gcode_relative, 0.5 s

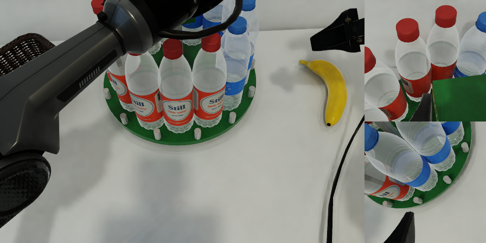R 349 -225 251, 43 52 -73, 43 -83 -34, 100. L 459 29 286, 82 10 -57, 10 -99 -2, 84. Camera -8 10 587, 54 3 -84, -1 -100 -4

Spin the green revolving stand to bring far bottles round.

T1 G91 G1 X0.0 Y0.0 Z0.0 A0.0 B0.0 C0.0 S99.8
T2 G91 G1 X10.5 Y1.7 Z-33.1 A-0.5 B-0.6 C5.1 S84.2
